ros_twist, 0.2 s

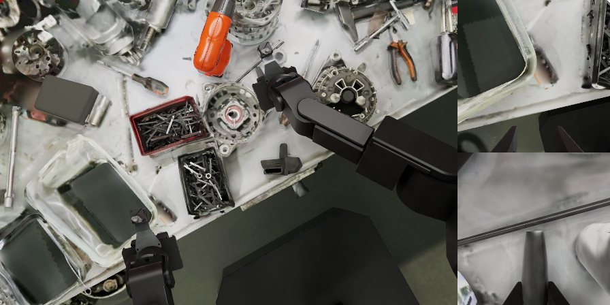R 626 -118 19, 42 7 -91, -5 -99 -10, 16. L 434 254 160, 33 -9 -94, -25 -97 0, 25. Camera 455 74 1212, 6 -3 -100, -48 -88 0

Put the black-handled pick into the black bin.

right_twist: {linear: {x: 0.001, y: -0.012, z: 0.000}, angular: {x: 0.00, y: 0.00, z: -0.01}}
right_gripper: {position: 0.004}
left_twist: {linear: {x: 0.000, y: 0.000, z: 0.000}, angular: {x: 0.00, y: 0.00, z: 0.00}}
left_gripper: {position: 0.026}
